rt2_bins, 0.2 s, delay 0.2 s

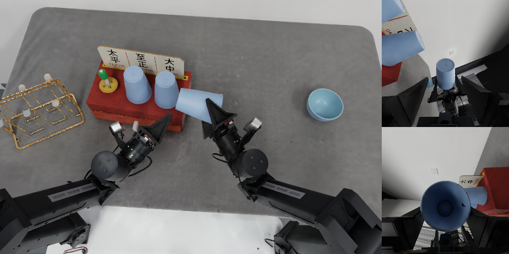R 317 -44 244, 81 56 19, 14 13 -98, 75. L 280 51 239, 75 -63 18, -31 -11 94, 77. Camera -1 -8 876, 38 0 -92, 5 -100 2

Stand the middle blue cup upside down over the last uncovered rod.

0 128 128 128 128 128 128 99 141 120 135 130 129 125 34
